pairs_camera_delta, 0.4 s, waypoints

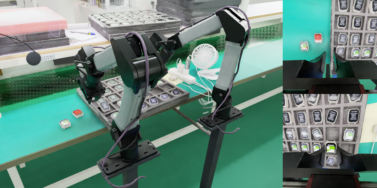R 60 -72 1119, -40 48 78, 81 -21 55, 39. L -209 23 940, -35 39 85, 80 -35 49, 28. Camera 584, 0 -86 -50

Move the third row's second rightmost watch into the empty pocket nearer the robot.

R: position x=+6 y=-21 z=-23 rotation rx=+2.4 ry=-2.7 rz=+3.8 grip=-12 | L: position x=+27 y=-16 z=+14 rotation rx=+0.2 ry=-0.7 rz=-0.1 grip=+24
